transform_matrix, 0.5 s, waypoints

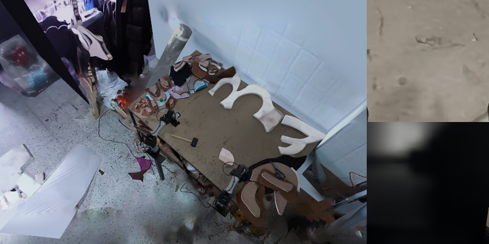R 312 -371 127, 31 -2 -95, -13 -99 -2, 81. L 370 436 195, 60 -10 -79, -17 -98 -1, 97. Camera -509 -392 2525, 35 29 -89, 64 -77 0
right matrix: 0.942 -0.128 0.311 0.312 -0.128 -0.992 -0.019 -0.371 0.311 -0.022 -0.950 0.127; gripper: 0.081
left matrix: 0.780 -0.174 0.601 0.370 -0.145 -0.985 -0.098 0.436 0.609 -0.011 -0.793 0.195; gripper: 0.097

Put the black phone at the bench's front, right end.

right matrix: 0.986 -0.074 0.147 0.225 -0.072 -0.997 -0.016 -0.272 0.148 0.005 -0.989 0.069; gripper: 0.071
left matrix: 0.569 0.285 0.771 0.359 0.166 -0.959 0.232 0.529 0.805 -0.004 -0.593 0.232; gripper: 0.098
